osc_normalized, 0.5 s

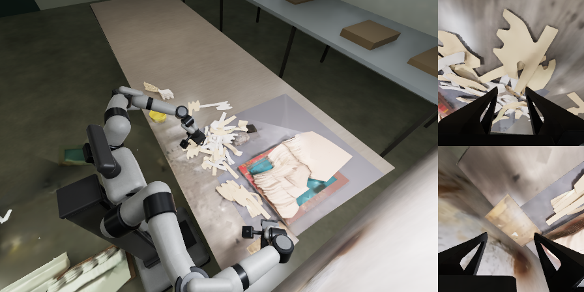R 382 -412 138, -1 0 -100, 63 78 0, 89. L 410 245 70, 20 3 -98, -24 97 -2, 51. Camera 108 -475 1046, 32 52 -80, 86 -52 1

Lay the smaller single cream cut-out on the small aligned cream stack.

[0.000, 0.000, 0.000, 0.000, 0.000, 0.000, -0.98, -0.018, 0.069, -0.031, -0.009, -0.040, 0.015, -0.80]
